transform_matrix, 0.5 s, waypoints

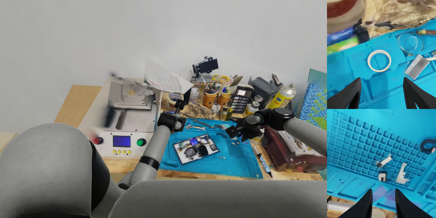R 464 -315 44, 1 -1 -100, 95 32 0, 26. L 559 -13 48, 59 -30 -75, -45 -89 0, 49. Base. Camera 62 61 652, 70 1 -71, 0 -100 0
right matrix: -0.317 0.948 0.008 0.464 0.948 0.317 -0.010 -0.315 -0.012 0.004 -1.000 0.044; gripper: 0.026
left matrix: 0.667 -0.453 0.592 0.559 -0.337 -0.892 -0.302 -0.013 0.665 0.001 -0.747 0.048; gripper: 0.049
base: 0.000 0.000 0.000

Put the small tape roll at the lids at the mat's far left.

right matrix: -0.298 0.955 0.005 0.461 0.955 0.298 0.000 -0.313 -0.001 0.005 -1.000 0.011
left matrix: 0.659 -0.459 0.596 0.592 -0.343 -0.888 -0.305 -0.023 0.670 -0.003 -0.743 0.019; gripper: 0.050
base: 0.000 0.000 -0.001
